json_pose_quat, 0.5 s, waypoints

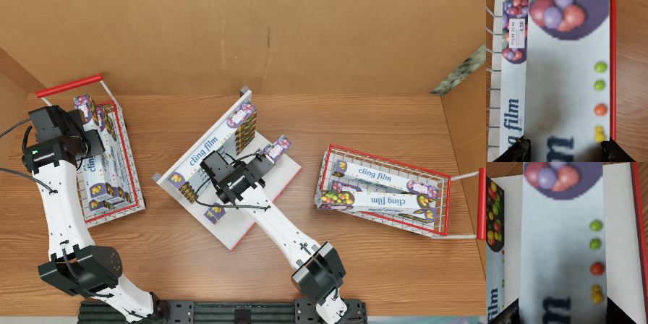R 386 -24 152, 42 -28 -86, -69 -71 -11, 37. L 466 434 219, 45 16 -88, 32 -95 0, 37. Camera 151 2 988, 32 0 -95, -1 -100 0
{"right": {"position": [0.386, -0.024, 0.152], "rotation": [0.048, 0.888, -0.376, 0.259], "gripper": 0.037}, "left": {"position": [0.466, 0.434, 0.219], "rotation": [0.041, -0.956, -0.158, -0.244], "gripper": 0.037}}

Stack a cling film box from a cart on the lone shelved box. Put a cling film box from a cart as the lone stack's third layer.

{"right": {"position": [0.387, -0.003, 0.143], "rotation": [0.033, 0.894, -0.362, 0.261], "gripper": 0.000}, "left": {"gripper": 0.000}}
